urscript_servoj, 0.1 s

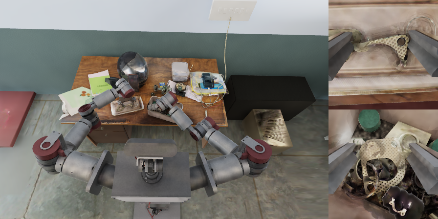R joints 164 -114 -97 -27 -11 74 36, 520 8 45, 48 9 -87, 11 -99 -4, 59. L joints 16 89 -21 -37 -58 82 -66, 551 237 22, 16 5 -98, 28 -96 0, 63. Camera -179 -34 1234, 50 -1 -87, 1 -100 2
servoj([2.8656, -1.9821, -1.6926, -0.4660, -0.1982, 1.2955, 0.6336]) # right
rq_move(72) # right
servoj([0.2767, 1.5497, -0.3698, -0.6502, -1.0086, 1.4371, -1.1544]) # left
rq_move(60) # left

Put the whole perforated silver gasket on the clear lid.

rq_move(68) # right
servoj([0.2799, 1.5561, -0.3669, -0.6365, -1.0080, 1.4292, -1.1580]) # left
rq_move(29) # left
